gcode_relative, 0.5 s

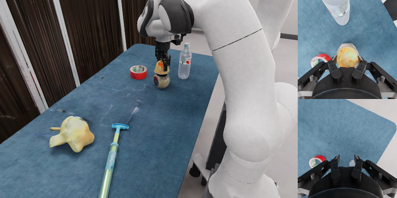R 434 -511 196, -1 0 -100, -93 -36 1, 50. L 437 -269 128, 0 0 -100, -72 69 0, 70. Camera 118 671 662, 31 -73 -61, -92 -39 0

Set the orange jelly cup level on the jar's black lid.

T1 G91 G1 X0.0 Y0.0 Z0.0 A0.0 B0.0 C0.0 S50.4
T2 G91 G1 X-0.4 Y-0.1 Z0.1 A0.0 B0.0 C0.0 S35.5
